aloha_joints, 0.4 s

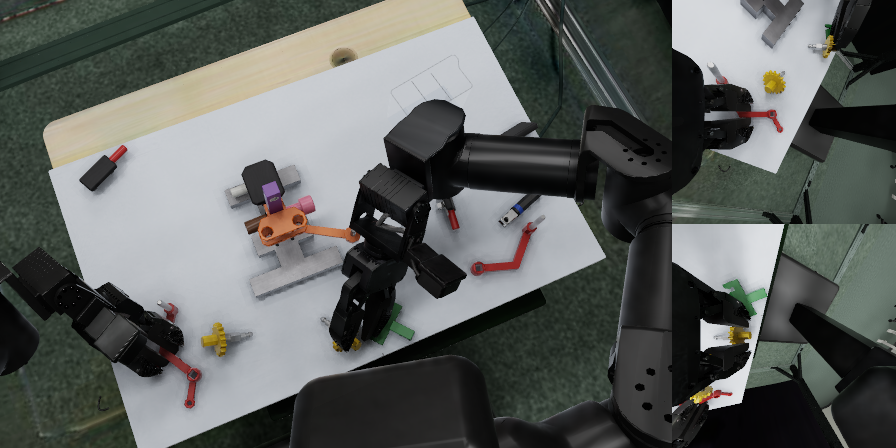R joints -68 -42 91 -93 4 -61 59, 217 -41 41, -56 42 -71, -9 83 56, 31. L joints -81 61 -104 -92 12 -33 -78, 312 238 16, -43 -26 -87, -52 86 -1, 12. Camera 131 40 1046, 25 -12 -96, -39 -92 1
[-1.416, 1.068, -1.819, -1.602, 0.201, -0.579, -1.353, 0.15, -1.180, -0.734, 1.586, -1.628, 0.076, -1.063, 1.024, 0.37]

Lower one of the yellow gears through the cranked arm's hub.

[-1.416, 1.068, -1.819, -1.602, 0.201, -0.579, -1.353, 0.00, -1.175, -0.732, 1.582, -1.626, 0.084, -1.066, 1.017, 0.00]
